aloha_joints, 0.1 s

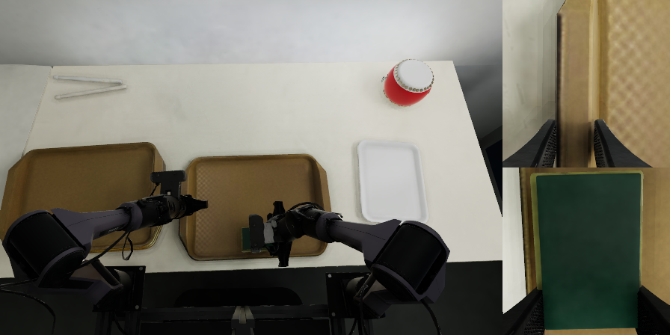R joints 42 95 -32 29 24 -70, 133 -86 43, -2 24 -97, 100 8 0, 56. L joints -43 92 -27 40 15 -83, 220 165 38, 33 -7 -94, 8 -99 10, 27. Camera -12 -13 942, 36 -1 -93, 3 -100 2
[-0.745, 1.597, -0.475, 0.705, 0.270, -1.441, 0.27, 0.736, 1.665, -0.562, 0.499, 0.415, -1.224, 0.57]

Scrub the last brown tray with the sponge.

[-0.745, 1.597, -0.475, 0.705, 0.270, -1.441, 0.00, 0.616, 1.690, -0.581, 0.524, 0.434, -1.333, 0.15]
